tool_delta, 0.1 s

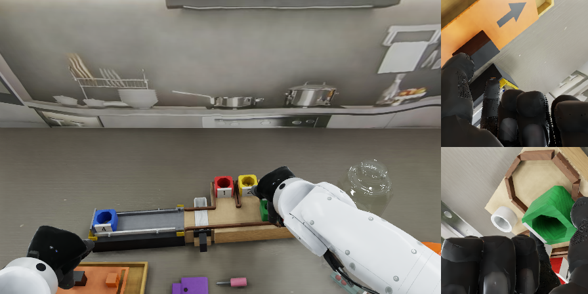R 126 603 451, 0 100 0, 13 0 -99, 40, tips -26 -124 179, -27 -183 179, -13 -137 112, 2 -131 102, 13 -132 90. L -274 594 294, 1 100 6, -5 -6 100, 31, tips -2 130 183, -4 176 182, 2 139 117, 13 138 107, 27 128 86. Camera 682, 1 68 73, 100 -1 0

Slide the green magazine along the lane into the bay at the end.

R511501500500500500460i500500500 L500500500500500500503t501500500i500500500
